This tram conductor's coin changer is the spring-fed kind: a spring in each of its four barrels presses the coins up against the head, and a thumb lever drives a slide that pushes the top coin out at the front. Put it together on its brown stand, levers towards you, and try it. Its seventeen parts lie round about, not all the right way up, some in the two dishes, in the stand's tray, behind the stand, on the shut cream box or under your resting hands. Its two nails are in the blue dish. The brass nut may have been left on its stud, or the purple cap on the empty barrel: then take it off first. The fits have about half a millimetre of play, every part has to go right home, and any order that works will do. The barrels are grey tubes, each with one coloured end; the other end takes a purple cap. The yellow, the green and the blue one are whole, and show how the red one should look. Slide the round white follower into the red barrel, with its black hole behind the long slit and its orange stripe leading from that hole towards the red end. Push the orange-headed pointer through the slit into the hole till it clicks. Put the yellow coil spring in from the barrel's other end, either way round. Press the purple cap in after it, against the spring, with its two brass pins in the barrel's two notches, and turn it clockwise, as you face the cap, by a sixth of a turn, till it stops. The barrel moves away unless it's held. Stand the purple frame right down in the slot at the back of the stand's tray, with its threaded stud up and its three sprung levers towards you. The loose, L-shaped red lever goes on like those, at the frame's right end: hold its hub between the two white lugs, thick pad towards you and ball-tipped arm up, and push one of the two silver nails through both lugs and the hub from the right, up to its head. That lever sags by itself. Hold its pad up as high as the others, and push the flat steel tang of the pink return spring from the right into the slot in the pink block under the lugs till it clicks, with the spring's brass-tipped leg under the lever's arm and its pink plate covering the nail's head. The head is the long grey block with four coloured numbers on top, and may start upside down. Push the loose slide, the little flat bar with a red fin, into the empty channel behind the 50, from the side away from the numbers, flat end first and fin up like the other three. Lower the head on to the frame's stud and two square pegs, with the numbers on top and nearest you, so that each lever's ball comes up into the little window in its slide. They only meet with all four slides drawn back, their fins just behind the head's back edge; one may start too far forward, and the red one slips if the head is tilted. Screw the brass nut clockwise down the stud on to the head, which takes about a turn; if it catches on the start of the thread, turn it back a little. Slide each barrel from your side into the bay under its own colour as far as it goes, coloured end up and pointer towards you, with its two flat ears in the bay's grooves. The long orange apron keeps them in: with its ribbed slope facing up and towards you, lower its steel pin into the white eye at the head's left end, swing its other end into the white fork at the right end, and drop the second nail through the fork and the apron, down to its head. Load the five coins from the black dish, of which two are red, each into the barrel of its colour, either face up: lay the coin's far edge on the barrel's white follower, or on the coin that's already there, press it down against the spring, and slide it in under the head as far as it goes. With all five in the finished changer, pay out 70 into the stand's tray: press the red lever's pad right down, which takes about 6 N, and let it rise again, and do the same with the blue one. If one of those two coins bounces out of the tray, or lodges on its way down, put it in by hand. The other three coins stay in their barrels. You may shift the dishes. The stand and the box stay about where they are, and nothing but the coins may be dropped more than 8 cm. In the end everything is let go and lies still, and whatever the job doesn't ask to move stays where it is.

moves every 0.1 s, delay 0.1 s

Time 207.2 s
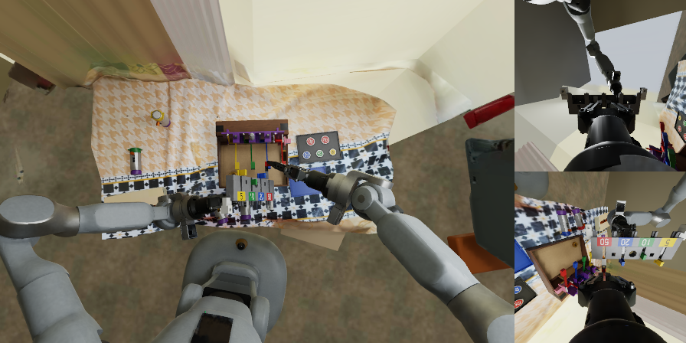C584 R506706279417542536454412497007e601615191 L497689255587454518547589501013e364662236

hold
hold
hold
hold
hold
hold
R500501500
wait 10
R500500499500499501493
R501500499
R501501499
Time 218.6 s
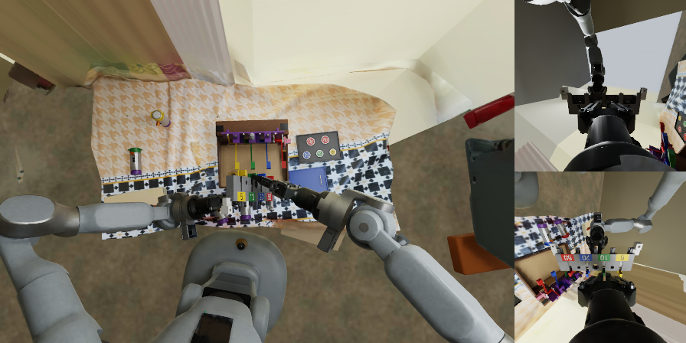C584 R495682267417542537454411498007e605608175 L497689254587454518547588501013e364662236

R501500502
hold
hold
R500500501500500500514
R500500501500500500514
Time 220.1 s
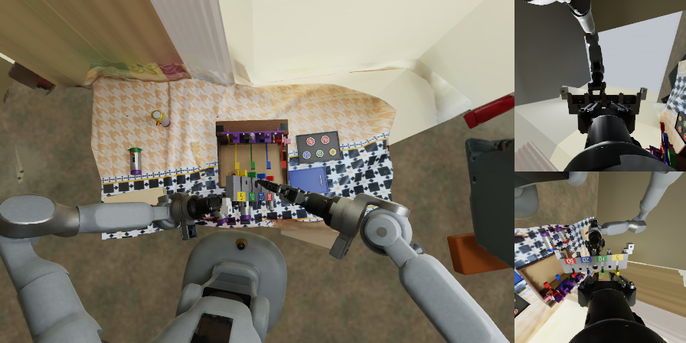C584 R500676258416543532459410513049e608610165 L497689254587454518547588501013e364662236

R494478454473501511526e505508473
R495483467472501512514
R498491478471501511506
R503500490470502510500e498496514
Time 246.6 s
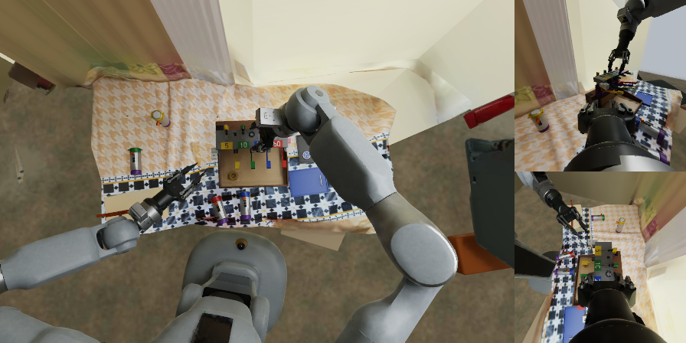C584 R493721299456590499496498600060e570626227 L454729278566534568572499430036e337647200

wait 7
R500502500
R500504500
R500506500
R500507500
R500507500
R500507500
R500507500
R500507500
R500507500
R500507500
R500507500
R499507500
R499507500
R500507500
R500507500
R499507500
R499507500
R500504500
R500501500
R500499500
R500496500501500500490
R500497500
R500498501
R500499501
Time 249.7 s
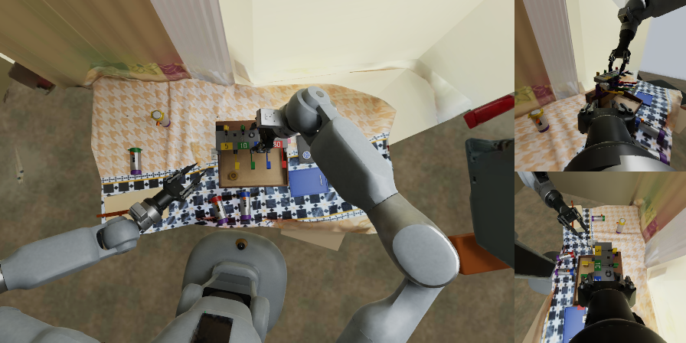C584 R492721298455589500495498600060e571626227 L454729278566534568572499430036e337647200

R500499501
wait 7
R500501500
R500502500
R500502500
R500502500
R500502500
R500502500
hold
hold
R500503499
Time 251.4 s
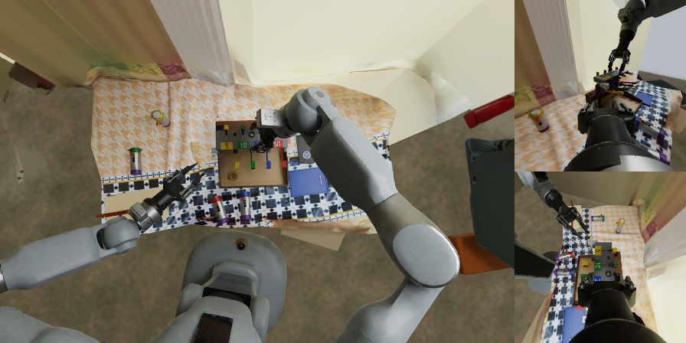C584 R492721299455589500495498600060e571626227 L454729278566534568572499430036e337647200

R500505499
R500506500
R500507500
R500507499
R500506499
R500506500
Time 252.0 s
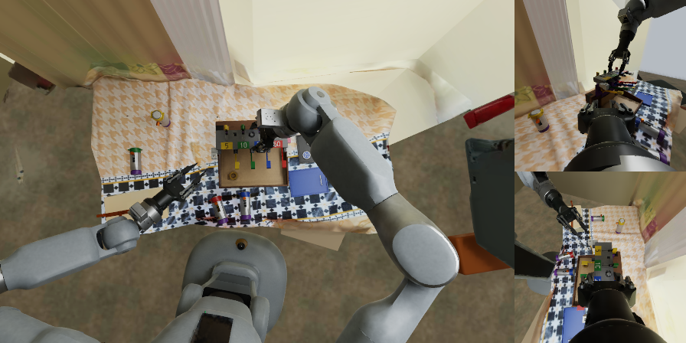C584 R492721299455589500495498600060e571626227 L454729278566534568572499430036e337647200

R500506500
R500506499
R500506499
R500506500
R500506500
R500506499
R500506499
R500506500
R500506500
R500506499
R500504499
R500501500
R500499500
R500496500
R500497500
R500498500
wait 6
R501500499
R502500498
R502501498
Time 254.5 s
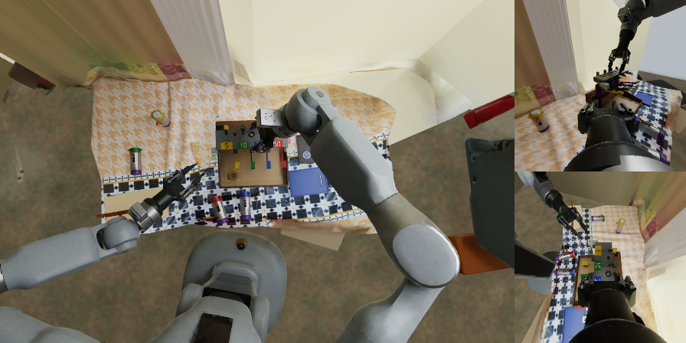C584 R492721298455590500495498600060e571626227 L454729278566534568572499430036e337647200

R502503499500501499490
R502505500
R502507500
R503506500
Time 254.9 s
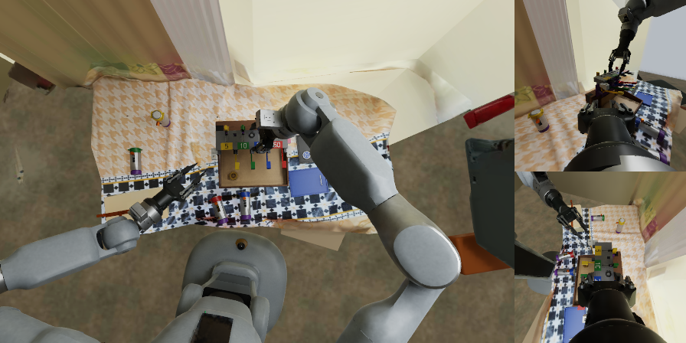C584 R492721298456590501496497600060e571626227 L454729278566534568572499430036e337647200

R502505499
R502504499
R502503500
R502503500
R502503499
R502503499
R502503500
R502503500
R502503499
R502503499
R502503500
R502503500
R501503500
R500503500
R500504500
R500505499
R500504499
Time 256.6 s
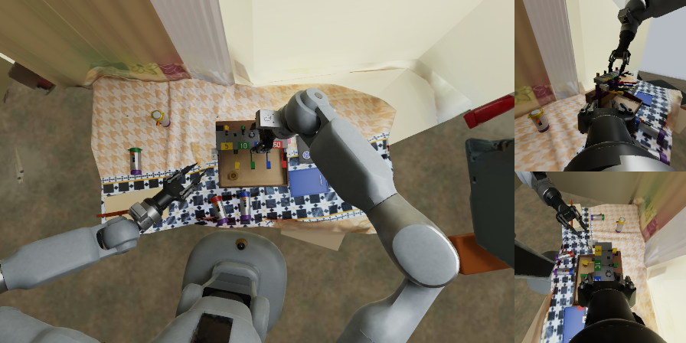C584 R492722298456590501496497600060e571626227 L454729278566534568572499430036e337647200

R501504499
R501503499
R501503499
R501503499
R501503499
R500502500
hold
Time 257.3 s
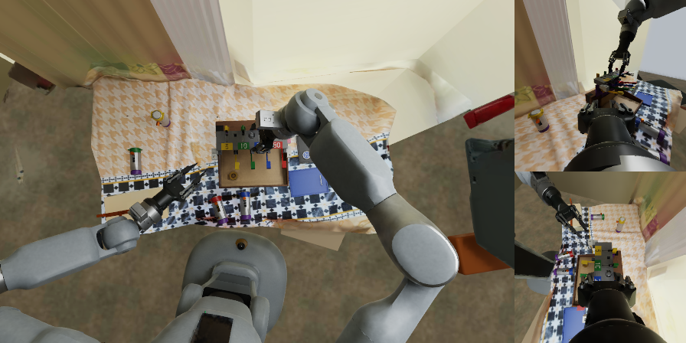C584 R492723298456590501496497600060e571627227 L454729278566534568572499430036e337647200

hold
R500504500
R500507500
R500506500
R500505500
R500506500
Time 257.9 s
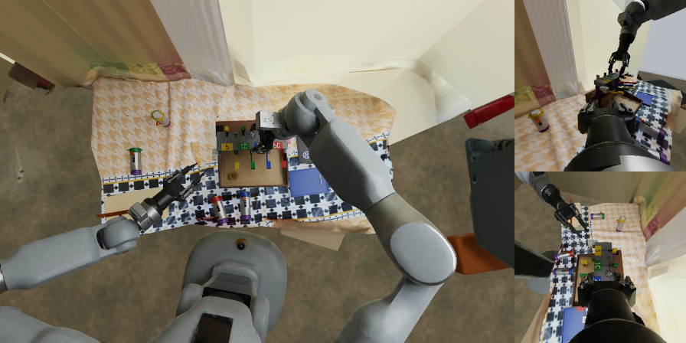C584 R493724298456590500496498600060e571628227 L454729278566534568572499430036e337647200

R500505500
R500505500
R500505500
R500504500e503507499
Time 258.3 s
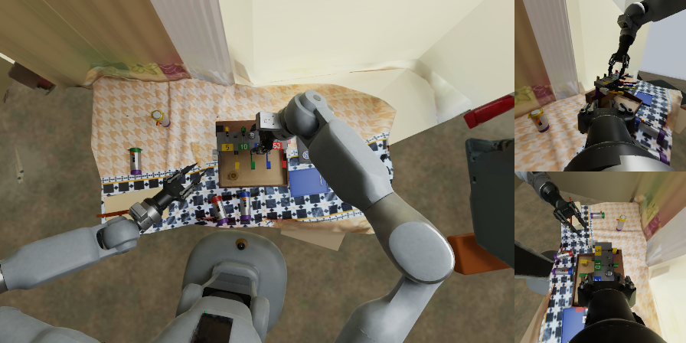C584 R493726298456590500496498600060e571629228 L454729278566534568572499430036e337647200

Re503506499
hold
hold
hold
